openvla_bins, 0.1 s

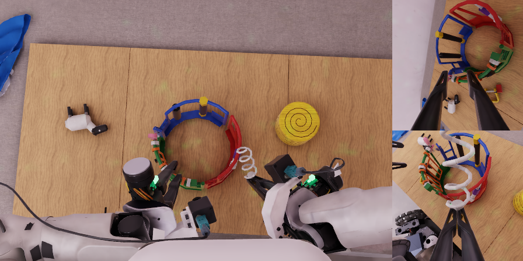R 90 75 862, -58 -39 72, 77 -54 33, 4. L -30 69 862, 34 -54 77, 22 84 49, 23. Camera 1058, 0 -18 -98

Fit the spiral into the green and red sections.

127 126 127 139 128 120 0 128 128 128 128 128 127 147
